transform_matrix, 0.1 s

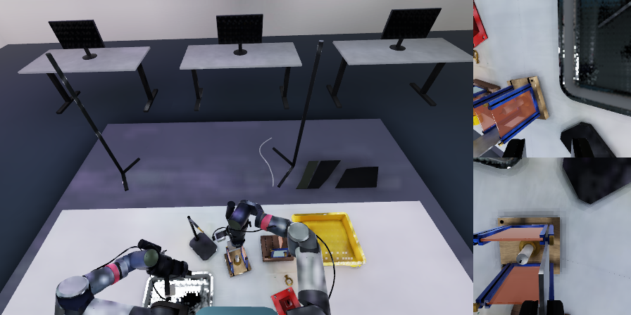R 400 29 211, -5 16 -99, 95 31 0, 3. L 240 244 210, 1 -57 -82, 0 82 -57, 29. Camera -84 -27 1337, 69 3 -73, 1 -100 -3
right matrix: -0.309 0.950 -0.051 0.400 0.936 0.313 0.162 0.029 0.170 0.003 -0.985 0.211; gripper: 0.003
left matrix: -1.000 0.003 0.005 0.240 0.000 0.819 -0.574 0.244 -0.006 -0.574 -0.819 0.210; gripper: 0.029

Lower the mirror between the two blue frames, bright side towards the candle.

right matrix: -0.308 0.950 -0.051 0.400 0.936 0.313 0.161 0.029 0.169 0.002 -0.986 0.201; gripper: 0.000
left matrix: -1.000 0.004 0.006 0.240 0.000 0.820 -0.573 0.244 -0.007 -0.573 -0.820 0.210; gripper: 0.030
